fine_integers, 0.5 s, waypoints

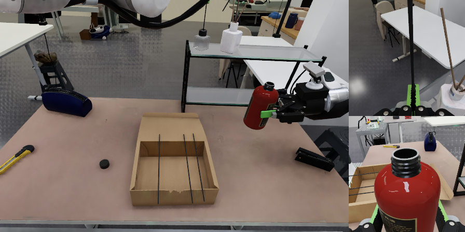R 422 -262 220, 9 97 -23, 100 -9 -1, 70. L 678 -95 472, 73 -55 -40, -59 -81 2, 2. Camera -54 20 554, 78 -3 -62, 0 -100 4
42160,-26157,22043,-14564,-13177,-11439,6995,67794,-9483,47231,22559,-7240,14613,236

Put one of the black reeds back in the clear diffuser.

42155,-26172,22047,-14558,-13170,-11454,2946,69386,-9598,43962,24343,-5922,12091,7
